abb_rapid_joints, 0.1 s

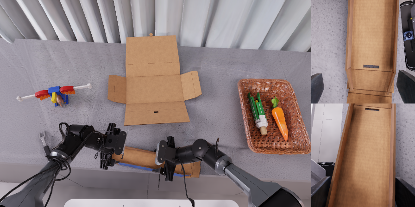R joints 34 91 -47 59 40 -96, 211 -11 28, 3 68 -73, 100 -7 -3, 70. L joints -19 83 -58 -22 61 86, 243 131 60, 9 -35 -93, -98 11 -14, 83. Camera -3 -10 854, 49 0 -87, 1 -100 0
T_ROB_R: MoveAbsJ [34.0,91.0,-46.8,58.8,40.0,-95.7], vmax, fine, tool0;
T_ROB_R: g_MoveTo 70.0;
T_ROB_L: MoveAbsJ [-19.0,82.7,-57.6,-22.1,61.0,85.7], vmax, fine, tool0;
T_ROB_L: g_MoveTo 83.5;

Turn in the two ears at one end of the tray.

T_ROB_R: MoveAbsJ [33.5,91.3,-47.5,58.0,38.3,-95.2], vmax, fine, tool0;
T_ROB_R: g_MoveTo 68.4;
T_ROB_L: MoveAbsJ [-18.7,82.9,-57.7,-19.5,63.6,84.8], vmax, fine, tool0;
T_ROB_L: g_MoveTo 84.7;
